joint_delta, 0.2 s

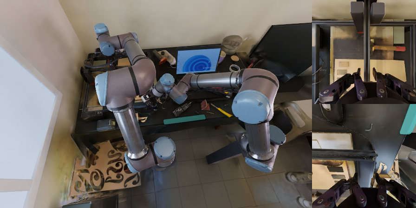R joints 136 -54 92 -150 -70 -39, 350 391 74, 0 50 -87, -100 -1 0, 63. L joints 103 -59 72 -103 -90 104, 649 597 178, 0 0 -100, 100 0 0, 44. Camera -154 377 952, 50 -7 -87, -12 -99 1

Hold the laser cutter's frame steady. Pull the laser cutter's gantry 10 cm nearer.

R501501501497498504460 L500500506494500500460
